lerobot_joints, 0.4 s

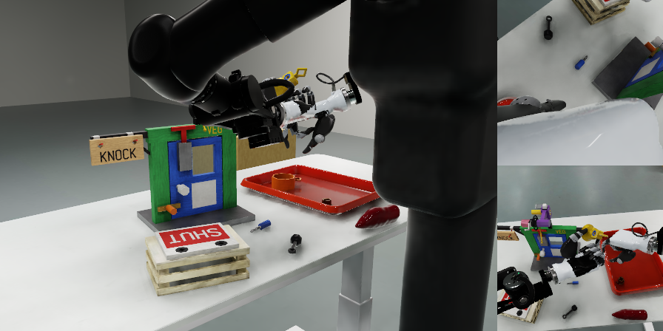R joints 58 -42 -1 84 -92 -12 10, 404 -104 155, -14 63 -77, 79 54 30, 34, tips -29 103 192, -36 166 215, -42 112 160, -63 117 152, -84 123 145. L joints -50 22 -6 -91 -76 -16 5, 399 -40 305, 76 -36 54, 6 -79 -61, 37, tips 22 115 189, 23 188 198, 32 129 148, 54 134 141, 75 138 136. Camera -334 658 391, 74 -62 -25, -64 -77 0
{"right_j1.pos": 58.4, "right_j2.pos": -42.2, "right_j3.pos": -1.2, "right_j4.pos": 83.9, "right_j5.pos": -91.8, "right_j6.pos": -11.5, "right_j7.pos": 10.2, "right_grip.pos": 37, "right_thumb_x.pos": -28.7, "right_thumb_y.pos": 103.0, "right_thumb_z.pos": 192.4, "right_index_x.pos": -36.4, "right_index_y.pos": 166.0, "right_index_z.pos": 214.9, "right_middle_x.pos": -42.2, "right_middle_y.pos": 112.4, "right_middle_z.pos": 160.4, "right_ring_x.pos": -63.0, "right_ring_y.pos": 117.2, "right_ring_z.pos": 152.1, "right_little_x.pos": -83.8, "right_little_y.pos": 122.6, "right_little_z.pos": 145.1, "left_j1.pos": -49.7, "left_j2.pos": 22.5, "left_j3.pos": -6.3, "left_j4.pos": -90.9, "left_j5.pos": -76.1, "left_j6.pos": -16.1, "left_j7.pos": 4.7, "left_grip.pos": 41, "left_thumb_x.pos": 22.0, "left_thumb_y.pos": 114.5, "left_thumb_z.pos": 188.7, "left_index_x.pos": 23.3, "left_index_y.pos": 187.8, "left_index_z.pos": 197.8, "left_middle_x.pos": 32.2, "left_middle_y.pos": 129.2, "left_middle_z.pos": 147.6, "left_ring_x.pos": 53.9, "left_ring_y.pos": 133.9, "left_ring_z.pos": 141.5, "left_little_x.pos": 75.3, "left_little_y.pos": 137.8, "left_little_z.pos": 135.7}

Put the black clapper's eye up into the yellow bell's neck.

{"right_j1.pos": 51.9, "right_j2.pos": -28.3, "right_j3.pos": -4.4, "right_j4.pos": 80.1, "right_j5.pos": -88.8, "right_j6.pos": -8.7, "right_j7.pos": 5.0, "right_grip.pos": 42, "right_thumb_x.pos": -28.8, "right_thumb_y.pos": 103.8, "right_thumb_z.pos": 192.3, "right_index_x.pos": -36.5, "right_index_y.pos": 165.9, "right_index_z.pos": 214.9, "right_middle_x.pos": -42.2, "right_middle_y.pos": 112.4, "right_middle_z.pos": 160.4, "right_ring_x.pos": -63.0, "right_ring_y.pos": 117.2, "right_ring_z.pos": 152.1, "right_little_x.pos": -83.8, "right_little_y.pos": 122.6, "right_little_z.pos": 145.1, "left_j1.pos": -57.9, "left_j2.pos": 27.2, "left_j3.pos": -0.4, "left_j4.pos": -92.3, "left_j5.pos": -53.2, "left_j6.pos": -13.4, "left_j7.pos": -4.5, "left_grip.pos": 0, "left_thumb_x.pos": 22.0, "left_thumb_y.pos": 114.4, "left_thumb_z.pos": 188.7, "left_index_x.pos": 23.3, "left_index_y.pos": 187.9, "left_index_z.pos": 197.8, "left_middle_x.pos": 32.2, "left_middle_y.pos": 129.2, "left_middle_z.pos": 147.6, "left_ring_x.pos": 53.9, "left_ring_y.pos": 133.9, "left_ring_z.pos": 141.5, "left_little_x.pos": 75.3, "left_little_y.pos": 137.8, "left_little_z.pos": 135.7}
